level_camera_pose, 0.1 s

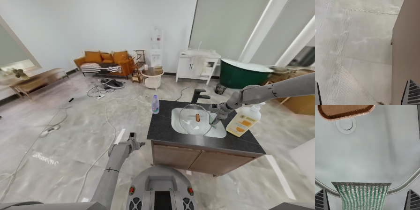R 482 624 527, 3 94 35, 25 -35 90, 109. L -184 823 396, 3 86 51, 100 -3 -2, 119. Base. Camera 640, 0 66 75, 100 0 0
R621656382503594535525465590109 L454706349503586551600497498119 B500500500

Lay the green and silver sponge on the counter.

R622661381504594533525467591103
